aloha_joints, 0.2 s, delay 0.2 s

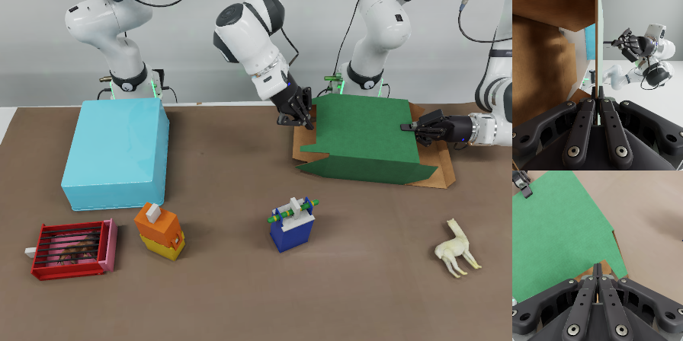R joints 31 7 24 -127 32 167 -21, 384 145 164, 19 58 -79, 77 -59 -24, 1. L joints 92 35 -60 -133 -33 90 50, 361 419 123, -10 -99 -6, -1 -6 100, 5. Camera 1052 -30 889, -59 4 -81, 4 100 2
[1.610, 0.612, -1.042, -2.319, -0.585, 1.572, 0.872, 0.05, 0.546, 0.124, 0.412, -2.209, 0.561, 2.912, -0.373, 0.01]

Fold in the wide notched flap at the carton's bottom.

[1.619, 0.580, -1.057, -2.343, -0.586, 1.595, 0.881, 0.00, 0.541, 0.137, 0.483, -2.206, 0.560, 2.903, -0.667, 0.00]
